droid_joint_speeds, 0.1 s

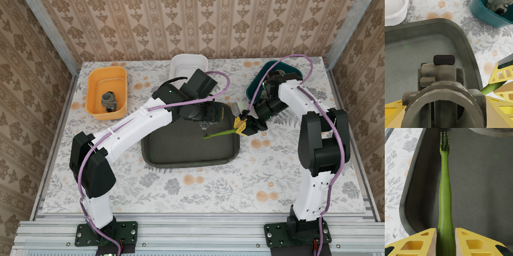R joints 4 112 86 -72 -49 -95, 319 -134 131, -20 73 -66, 98 21 -7, 16. L joints -49 107 101 -52 -4 -35, 338 -29 203, 41 -34 -85, -23 -94 26, 59. Camera -154 -19 956, 50 4 -86, 1 -100 -5

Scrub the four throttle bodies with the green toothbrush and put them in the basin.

[-0.12, 0.06, 0.22, -0.38, -0.03, -0.01, 1.00, -0.03, 0.02, 0.09, -0.14, 0.02, -0.08, 0.81]
